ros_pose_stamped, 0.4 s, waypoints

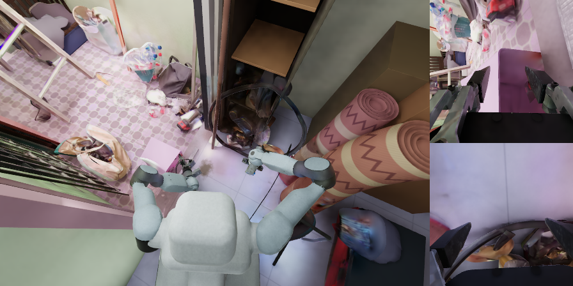R 441 -262 177, 14 -6 -99, 42 91 1, 101. L 516 258 110, 80 41 -44, -31 -34 -89, 50. Camera 16 -29 1499, 41 2 -91, 4 -100 -1
right_pose: {position: {x: 0.4409, y: -0.2622, z: 0.1774}, orientation: {x: 0.216, y: 0.974, z: -0.012, w: 0.074}}
right_gripper: {position: 0.1011}
left_pose: {position: {x: 0.5156, y: 0.2583, z: 0.1097}, orientation: {x: -0.757, y: 0.382, z: -0.314, w: 0.428}}
left_gripper: {position: 0.0499}

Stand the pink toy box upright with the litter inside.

right_pose: {position: {x: 0.4409, y: -0.2621, z: 0.1775}, orientation: {x: 0.217, y: 0.973, z: -0.012, w: 0.074}}
left_pose: {position: {x: 0.5065, y: 0.2672, z: 0.1113}, orientation: {x: -0.729, y: 0.393, z: -0.317, w: 0.462}}
left_gripper: {position: 0.0501}
